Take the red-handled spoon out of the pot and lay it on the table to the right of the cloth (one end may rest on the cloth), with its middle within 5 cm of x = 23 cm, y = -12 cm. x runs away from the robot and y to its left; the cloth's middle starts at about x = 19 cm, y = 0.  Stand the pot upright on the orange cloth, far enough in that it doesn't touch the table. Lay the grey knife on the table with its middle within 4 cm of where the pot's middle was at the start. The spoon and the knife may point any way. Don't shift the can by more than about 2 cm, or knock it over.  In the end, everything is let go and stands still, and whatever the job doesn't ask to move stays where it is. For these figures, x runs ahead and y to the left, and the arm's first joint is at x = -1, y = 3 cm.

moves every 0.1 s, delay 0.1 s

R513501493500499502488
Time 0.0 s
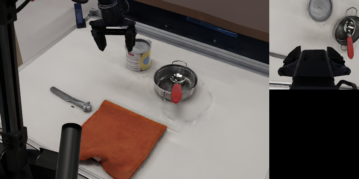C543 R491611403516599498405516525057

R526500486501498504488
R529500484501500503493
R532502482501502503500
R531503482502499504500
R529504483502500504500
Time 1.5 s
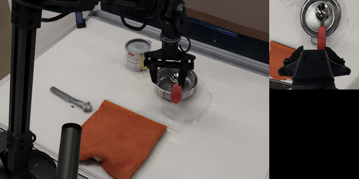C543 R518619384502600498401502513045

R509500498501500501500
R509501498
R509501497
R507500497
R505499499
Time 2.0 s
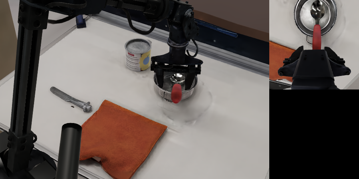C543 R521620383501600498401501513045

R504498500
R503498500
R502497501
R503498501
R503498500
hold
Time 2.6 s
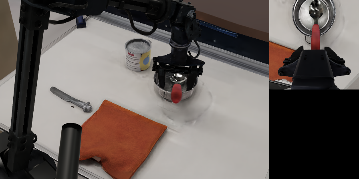C543 R522620383500600498401501513045

hold
hold
R500510499
R499520499501500501500
R498522497
R497520496
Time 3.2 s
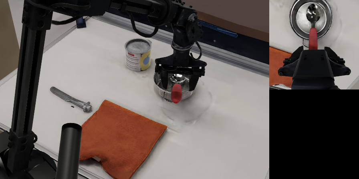C543 R523623384502600502401502513045

R498515497
R498511497
R498507497499500501460
R497505498499500501460
R497503498499500501470
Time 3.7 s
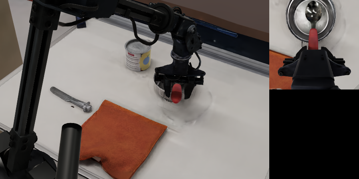C543 R523627384502600502401501513026

R497503497499500501479
R498503497499501501479
R497503498499500501479
R498494500
R499486502
R500474501
R500466499
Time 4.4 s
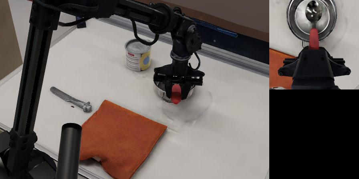C543 R522627383499600499401499513022

R503465499502500497490
R503471497502500496490
R503482497
R503489499
R503493500
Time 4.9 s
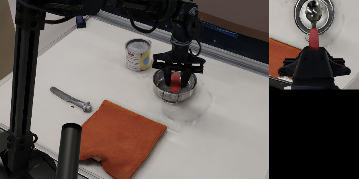C543 R521618382498600500401498514022

R503493501
R502492501
R502493500
R502494501
R502496500
R501498500
hold
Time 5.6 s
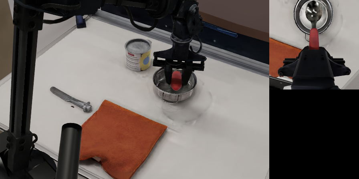C543 R522616382499600500401499514022

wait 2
R499502485503501500490
R499503471506501500490
R499503465506502500490
R497508466506503500490
R496510467507502500490
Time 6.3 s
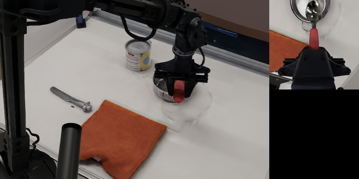C543 R522616372501600506401501514022

R496511467506503501490
R498513467507504500490
R497516467507503499490
R496516469506503500490
R496519473506503501490
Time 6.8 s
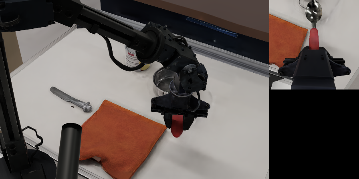C543 R520622356503598517401500514022

R497521478505503501490
R496520481504504501490
R496518485504503501490
R495515490502502502490
R495516493501502503490
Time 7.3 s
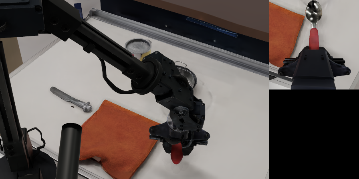C543 R520627347507596526401502516022

R496516496501502503490
R496515496501502503490
R496514497
R495514498
R495514498
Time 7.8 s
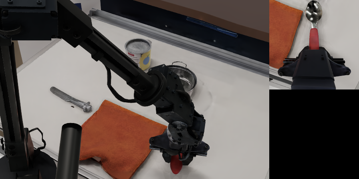C543 R520632346506596528401502517022

R495513497
R495510498
R495508499501501502514
R496506499501501502513
R496506498500501502511
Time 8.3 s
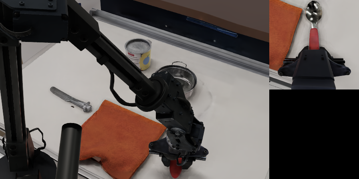C543 R520634346506595529401501517028

R495506499
R496506499
R496504499
R498503500
hold
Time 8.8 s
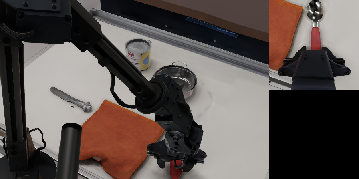C543 R519635345505596529402500518034

hold
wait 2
R499487501
R499474503
R499472516498500499500
R499476529496499498500
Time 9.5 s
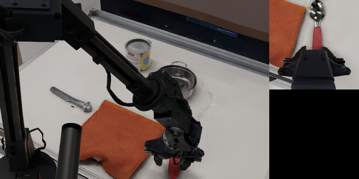C543 R518632345503596528402497521034

R497479537496496498500
R497484528497496498500
R497486529497496498500
R497487535496498498500
R495486541496497498500
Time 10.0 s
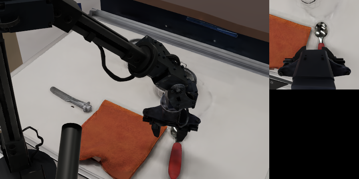C543 R517626358503598521402498522034

R495490530497496499500
R495494529497496500500
R495496534495499500500
R494495541495498500500
R494496530497496500500
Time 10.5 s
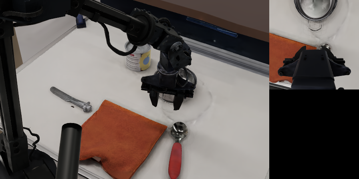C543 R516622374503599515402500522034

R494498529496497500500
R494498533495499500500
R493499539495498500500
R493499530496498500500
R494501524497498499500
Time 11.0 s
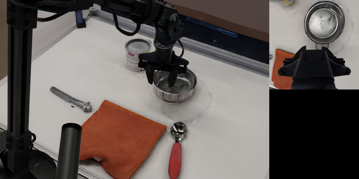C543 R514622389501600509402499520034

R495502522497498499500
R496502521497499500500
R496501518497499500500
R496501514497499499500
R497500511
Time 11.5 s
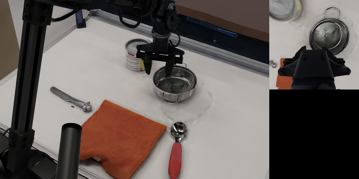C543 R513623397500600505402499519034

R497499511
R498499510
R497499510498499499500
R497499510
R497498509
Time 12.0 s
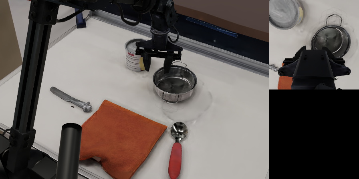C543 R513624401500600503402499519034

R498498505
R498498502
R499497502
R499497502
R499498502
